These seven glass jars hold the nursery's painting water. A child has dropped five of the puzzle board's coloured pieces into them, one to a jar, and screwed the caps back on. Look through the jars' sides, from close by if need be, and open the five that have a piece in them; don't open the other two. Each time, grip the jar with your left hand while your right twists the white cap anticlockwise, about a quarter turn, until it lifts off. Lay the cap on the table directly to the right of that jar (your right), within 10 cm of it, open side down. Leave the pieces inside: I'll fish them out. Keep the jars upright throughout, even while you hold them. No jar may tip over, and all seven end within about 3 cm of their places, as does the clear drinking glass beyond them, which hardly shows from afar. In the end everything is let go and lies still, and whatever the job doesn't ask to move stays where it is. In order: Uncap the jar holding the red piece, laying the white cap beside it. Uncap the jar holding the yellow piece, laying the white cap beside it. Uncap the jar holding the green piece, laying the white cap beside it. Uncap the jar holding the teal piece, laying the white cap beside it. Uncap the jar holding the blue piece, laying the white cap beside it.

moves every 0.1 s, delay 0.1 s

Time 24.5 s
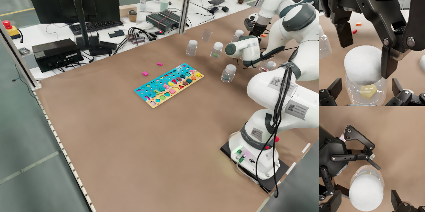C548 R673670549501600500505500600087e771537541 L673682549567543560567500426088e648574423

R499508501 L505506506
R499507501 L504506506
R499505500 L502504505
R499502500500500500460 L501503503500499499460
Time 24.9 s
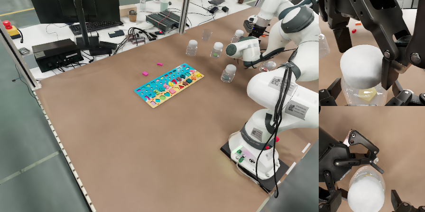C548 R673673549501600500505500600087e769538542 L675684551567543560567500426088e649576424

R499499500500500500460 L500501502500499499460
R500499500500499500460 L500501502501500500460
R500500500500500500460 L500501502501500500460
R500500500500500500460 L500501502500500500460
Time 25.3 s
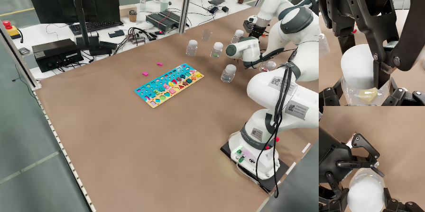C548 R672673549501600500505500600063e769538542 L675684551567543561567499426077e649577424

R500501500500500500460 L500501501500500500460
R500500500500500500460
R500500500500500501460
hold
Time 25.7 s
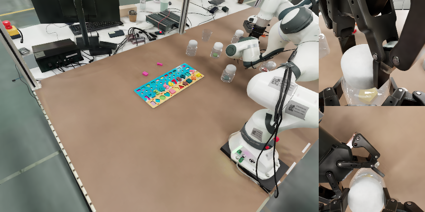C548 R672673549501600500505500600062e769538542 L675684551567543561567499426077e649577424

hold
hold
hold
hold
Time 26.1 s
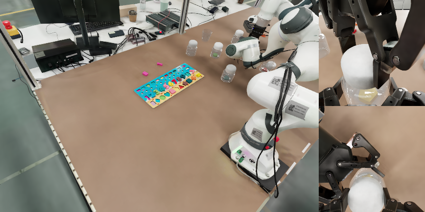C548 R672673549500600500505500600062e769538542 L675684551567543561567499426077e649577424

hold
hold
R500498500500494500490
R500496500500488500490
R500496500499480499490
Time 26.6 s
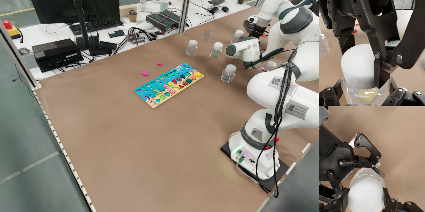C548 R672673549500600500499500600062e770538542 L675684551567542561567499426077e649577424

R500496500500474499490
R499497499500464499490 L499502499
R499497499500456500490 L498502499
R499497500499452500490 L499502499
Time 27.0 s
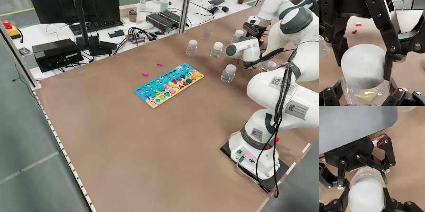C548 R673673549500600501453499589062e770539544 L676684552567542561567500426077e648578424

R499497500499449500490 L499502499
R499498500500449499490 L499502499
R498498501500451499490 L499502499
R498492501500466499490
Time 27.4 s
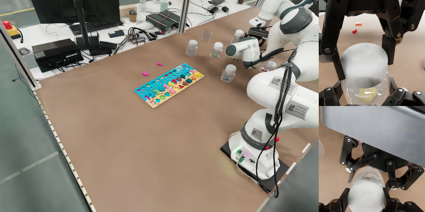C548 R673672549500600501405500532062e771539548 L675684552567542561567499426077e648578424

R498488501499479500490
R498475501499490500490
R499465501
R499475501 L501501499
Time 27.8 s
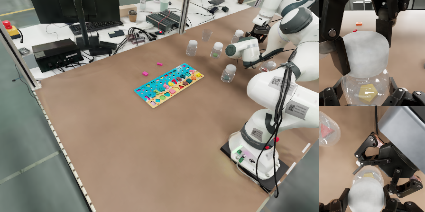C548 R672666549500600500400500505062e774538549 L675684552567542561568499426077e648578424

R501493500 L502501499
R501506499 L502501499
R499503501 L502501499
R499498502 L502501499
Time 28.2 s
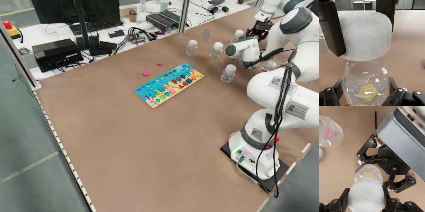C548 R672662549500600499400500505062e776536547 L675684552567542561568500426077e648578424

L502501499
L502501499
L502501499
L502501499
L502501499
L502501499
